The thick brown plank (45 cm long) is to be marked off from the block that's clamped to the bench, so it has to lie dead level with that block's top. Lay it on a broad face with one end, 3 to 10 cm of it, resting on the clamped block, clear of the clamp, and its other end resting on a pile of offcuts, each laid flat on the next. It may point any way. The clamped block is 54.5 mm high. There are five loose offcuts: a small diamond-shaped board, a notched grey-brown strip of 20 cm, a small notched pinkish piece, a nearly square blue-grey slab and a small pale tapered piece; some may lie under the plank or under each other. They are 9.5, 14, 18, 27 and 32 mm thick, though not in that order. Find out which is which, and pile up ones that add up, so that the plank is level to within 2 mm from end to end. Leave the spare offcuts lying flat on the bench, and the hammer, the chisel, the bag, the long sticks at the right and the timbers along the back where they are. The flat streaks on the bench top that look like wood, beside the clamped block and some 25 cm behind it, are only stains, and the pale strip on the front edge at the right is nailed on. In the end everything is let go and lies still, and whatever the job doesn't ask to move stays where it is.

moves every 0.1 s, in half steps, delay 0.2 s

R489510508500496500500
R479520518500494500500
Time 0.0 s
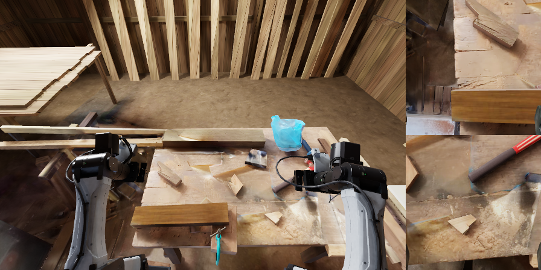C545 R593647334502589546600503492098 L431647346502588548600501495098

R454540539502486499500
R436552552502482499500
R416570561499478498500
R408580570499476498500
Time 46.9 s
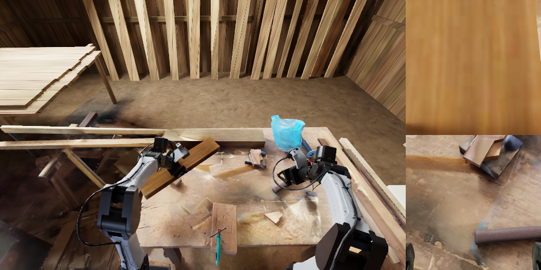C545 R593673360470577556590504543091 L471691385548578541560505420085

R498418447534454502500
R499420458534460500500
R497434472530468498500
R498450484526476498500
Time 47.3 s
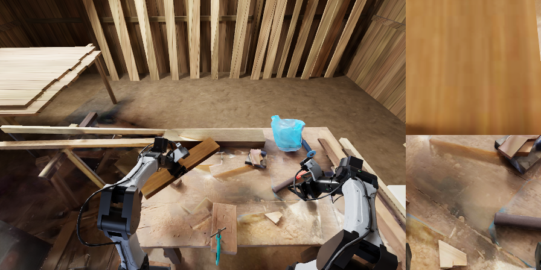C545 R594666345453572551579508561095 L471691385548578541560505420085

R496466495519482499500
R497474502514488499500
R496478505511494502500
R496478505507496502500
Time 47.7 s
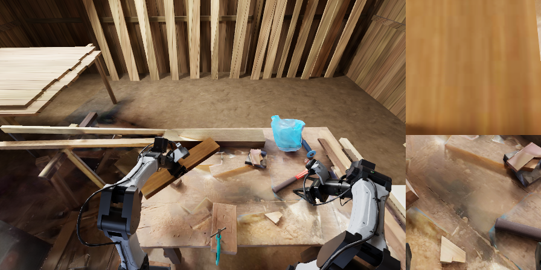C545 R595662341448568551572503569095 L471691385548578541560505420085

R495480504505498504500
R496480505505498504500
R495482504505500504500
R495482504
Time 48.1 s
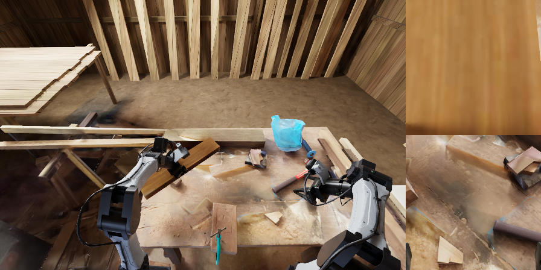C545 R595661341447567552570500571095 L471691385548578541560505420085

R495482504
R494482502
R494482502
R494482502
R496482501
R494482502
R497484502
R497484502
R497484502
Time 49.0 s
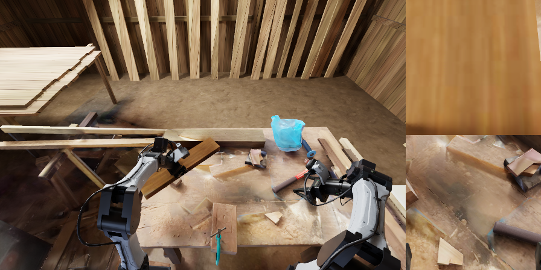C545 R594661341447567552570500572095 L471691385548578541560505420085

R498484501
R498484501
R498484501
R497484502
R498484501
R498488501
R498490501
R498490501
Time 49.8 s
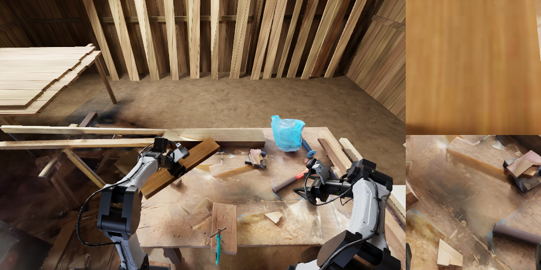C545 R594660341446566552570500572095 L471691385548578541560505420085

R498490501 L512500499
R498490501 L520500497499498498490
R498490501 L539500496499496498490
R498492501 L554498495499492498490
R498496501 L570498494499490498490
L577500491497486500490
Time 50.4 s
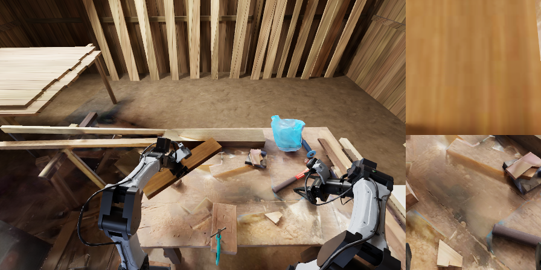C545 R594659342446566553570500572095 L474691385548578540560505420085

L588502492497480500490
L595504495494476499490
L600504498494472499490
L602500504496470501490
